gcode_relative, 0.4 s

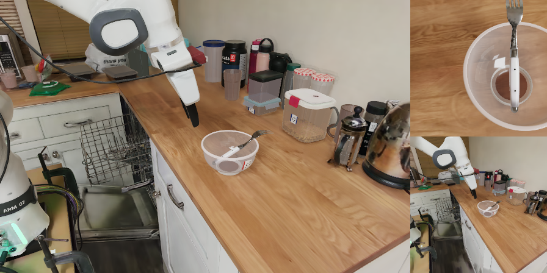R 469 -132 164, 30 -4 -95, -18 -98 -2, 46. Camera 184 -718 465, 42 77 -48, 88 -48 0

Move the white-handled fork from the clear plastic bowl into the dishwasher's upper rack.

G91 G1 X5.6 Y-17.4 Z1.2 A-0.5 B-1.8 C-0.5 S45.4
